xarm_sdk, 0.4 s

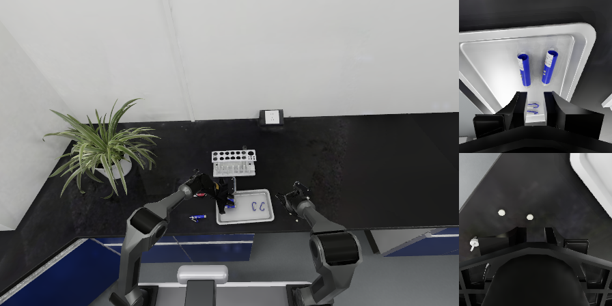R 337 -312 39, 27 -18 -95, 68 73 6, 24. L 377 -40 51, 5 -53 -84, 100 1 6, 20. Camera -56 -58 921, 63 2 -77, 0 -100 -3
right.set_servo_cartesian([336.8, -312.0, 38.9, 176.6, 18.3, 136.1])
right.set_gripper_position(236)
left.set_servo_cartesian([376.6, -39.7, 51.1, 176.0, 32.3, 88.3])
left.set_gripper_position(198)

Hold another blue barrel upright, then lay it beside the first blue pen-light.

right.set_servo_cartesian([336.8, -312.0, 39.0, 176.6, 18.4, 136.2])
right.set_gripper_position(230)
left.set_servo_cartesian([366.6, -36.9, 37.4, 177.8, 31.6, 89.1])
left.set_gripper_position(192)
